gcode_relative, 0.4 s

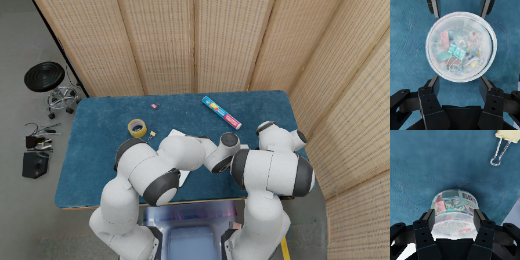R 379 -309 77, -7 47 -88, -99 -14 0, 55. L 361 -200 91, 3 -18 -98, -99 -16 0, 55. Camera -94 -7 1252, 50 1 -87, 3 -100 1

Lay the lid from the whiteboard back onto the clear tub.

T1 G91 G1 X-0.2 Y-0.8 Z3.8 A-0.8 B-0.2 C-0.1 S55.1
T2 G91 G1 X-1.8 Y8.1 Z-1.9 A-5.1 B-0.6 C-0.3 S55.3
